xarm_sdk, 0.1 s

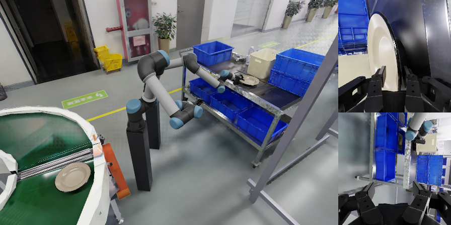R 512 -242 303, 59 66 -46, 30 35 89, 68. L 982 509 142, 80 37 -47, -43 -18 -88, 30. Camera 409 -1406 1165, -10 77 -62, 99 12 0
right.set_servo_cartesian([511.8, -241.6, 303.3, 117.5, 0.4, 138.2])
right.set_gripper_position(680)
left.set_servo_cartesian([982.0, 508.6, 141.6, -118.0, 0.8, -65.8])
left.set_gripper_position(301)

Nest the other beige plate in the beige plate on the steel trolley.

right.set_servo_cartesian([511.8, -241.5, 303.4, 117.6, 0.4, 138.2])
left.set_servo_cartesian([968.6, 502.5, 150.5, -118.0, 0.8, -65.8])
left.set_gripper_position(302)
